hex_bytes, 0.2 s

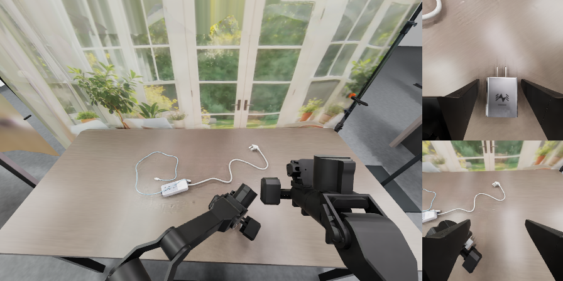R 221 419 257, 1 66 75, 100 0 -2, 85. L 102 673 261, 23 91 33, 81 1 -59, 64. Camera 693, 1 70 72, 100 -1 0

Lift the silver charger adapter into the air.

8008008008008008000227FB80082A8008008003E4
